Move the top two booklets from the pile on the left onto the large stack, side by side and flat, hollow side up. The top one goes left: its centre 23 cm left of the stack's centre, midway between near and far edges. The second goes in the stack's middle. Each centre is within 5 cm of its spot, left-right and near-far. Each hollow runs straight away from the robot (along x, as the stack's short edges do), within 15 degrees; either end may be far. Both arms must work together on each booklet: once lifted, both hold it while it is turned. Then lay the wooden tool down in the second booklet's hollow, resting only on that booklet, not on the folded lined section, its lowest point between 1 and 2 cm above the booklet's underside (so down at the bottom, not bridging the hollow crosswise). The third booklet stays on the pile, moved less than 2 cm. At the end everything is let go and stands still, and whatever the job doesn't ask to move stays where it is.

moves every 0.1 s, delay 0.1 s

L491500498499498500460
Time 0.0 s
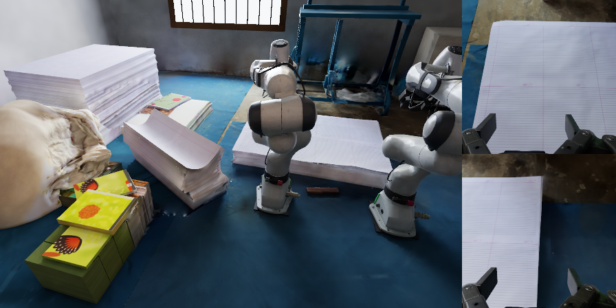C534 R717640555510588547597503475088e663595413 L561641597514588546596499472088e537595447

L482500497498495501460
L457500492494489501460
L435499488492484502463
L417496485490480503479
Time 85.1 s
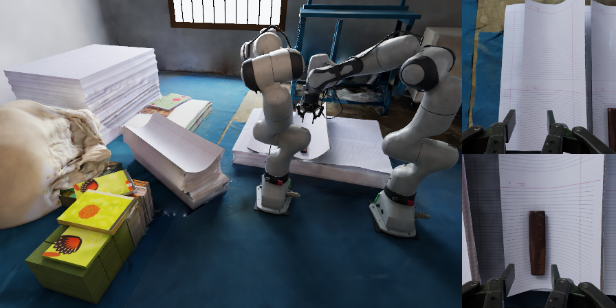C534 R602672581501600502596499472050e666568484 L546644624506597524597500474044e533570488

R501494499497499502500
R500494499497499501500
R500494500
R499495500
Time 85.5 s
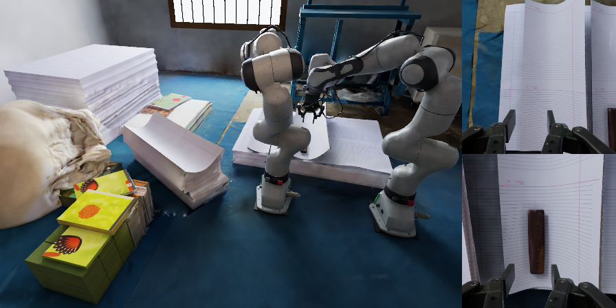C534 R603671581501600501596499473050e666568484 L546644624506597524597500474044e533570488

R497497499
R497499499
R498501499
hold
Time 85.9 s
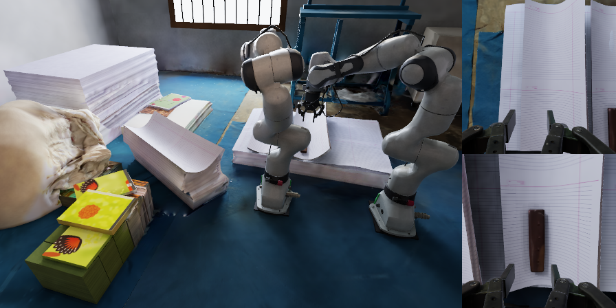C534 R602670581500600500596499473050e666568484 L546644624506597524597500474044e533570488

hold
hold
hold
hold
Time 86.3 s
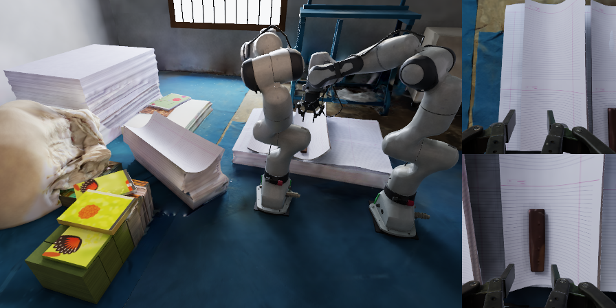C534 R602670581501600500596499473050e666568484 L546644624506597524597500474044e533570488

hold
hold
hold
hold
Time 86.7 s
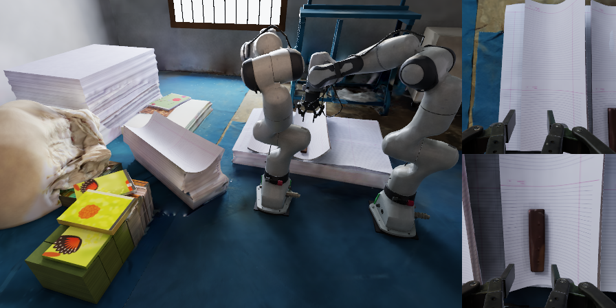C534 R602670581501600500596499473050e666568484 L546644624506597524597500474044e533570488

hold
hold
hold
hold
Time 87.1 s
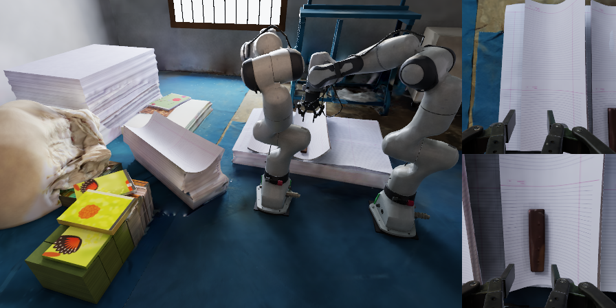C534 R602670581501600500596499473050e666568484 L546644624506597524597500474044e533570488

hold
hold
hold
hold
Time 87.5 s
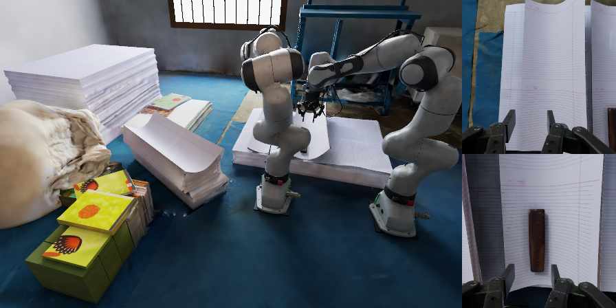C534 R602670581501600500596499473050e666568484 L546644624506597523597500474044e533570488

done
